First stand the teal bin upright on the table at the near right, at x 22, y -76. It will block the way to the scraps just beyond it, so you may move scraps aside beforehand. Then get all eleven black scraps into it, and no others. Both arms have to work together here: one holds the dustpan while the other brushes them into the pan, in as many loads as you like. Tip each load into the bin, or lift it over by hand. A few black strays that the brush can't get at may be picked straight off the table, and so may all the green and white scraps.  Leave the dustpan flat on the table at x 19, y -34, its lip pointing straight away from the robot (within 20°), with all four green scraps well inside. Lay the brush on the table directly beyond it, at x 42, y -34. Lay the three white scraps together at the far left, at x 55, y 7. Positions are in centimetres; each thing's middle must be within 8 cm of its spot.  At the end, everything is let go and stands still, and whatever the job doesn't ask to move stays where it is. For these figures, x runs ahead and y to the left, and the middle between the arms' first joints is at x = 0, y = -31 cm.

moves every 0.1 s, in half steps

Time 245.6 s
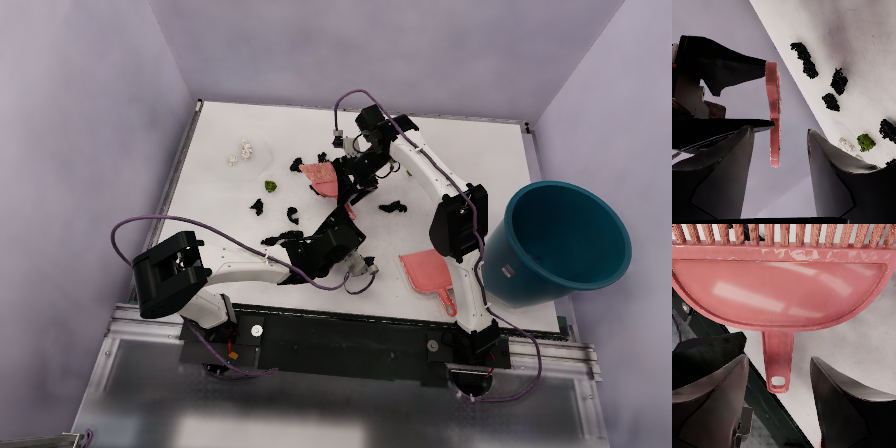C562 R500709371445581482567557549047 L506705365543546577453585476041

R494504498 L551524480498518504500
R494504498 L538518503500514502500
R494504498 L531508516502512500500
R494504498 L525498516502510498500
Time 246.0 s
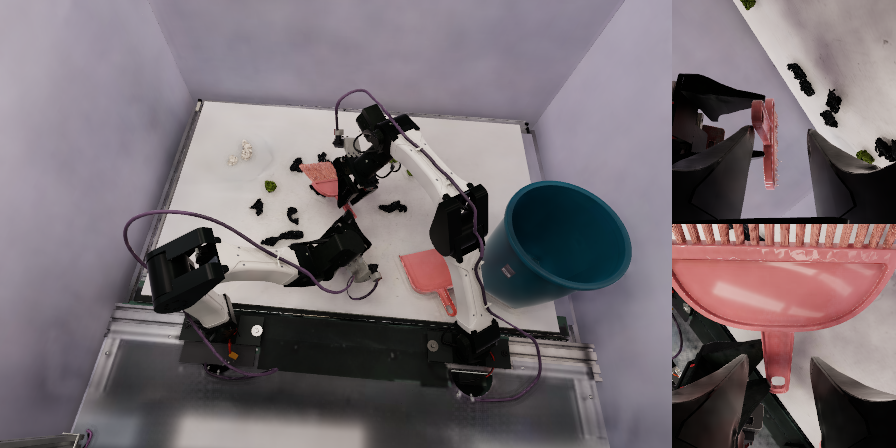C562 R500708371444581481567557548047 L510710365546549574450583477041

R496504500 L522492518502508496500
R496504500 L520492520502506498500
R496504500 L520494520502506498500
R496506500 L520492520502506498500
